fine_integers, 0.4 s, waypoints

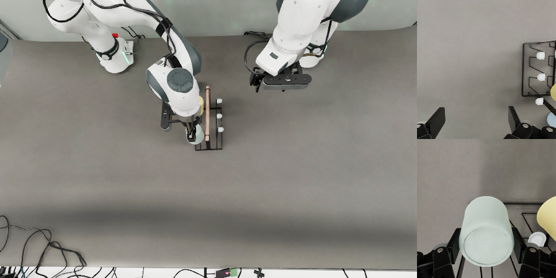R 473 -61 145, 0 -1 -100, -100 -1 0, 67. L 402 219 330, 0 1 -100, 0 -100 -1, 85. Camera 798 34 936, -34 -4 -94, 0 100 -4
47339,-6107,14505,22341,-22015,55,6720,40245,21890,32957,-31354,68,-5,8530

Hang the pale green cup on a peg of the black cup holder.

47308,-5951,14065,22297,-22143,24,2678,40265,21884,32972,-31358,70,-15,8508
